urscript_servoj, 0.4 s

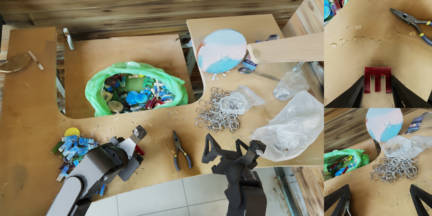R joints 1 -3 -8 -114 -14 -5 45, 443 -233 150, 93 -1 -36, -12 -94 -30, 99. L joints 24 -11 -30 94 30 -16 -76, 442 18 88, 34 -46 -82, -77 -64 4, 42. Camera 272 20 750, 42 -13 -90, -10 -99 10
servoj([0.0099, -0.0609, -0.1426, -1.9919, -0.2391, -0.0836, 0.7808]) # right
rq_move(3) # right
servoj([0.4104, -0.1911, -0.5240, 1.6473, 0.5231, -0.2798, -1.3256]) # left
rq_move(149) # left

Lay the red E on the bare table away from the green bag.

servoj([0.4549, -0.2093, -0.5398, 1.7015, 0.5490, -0.2536, -1.3647]) # left
rq_move(170) # left
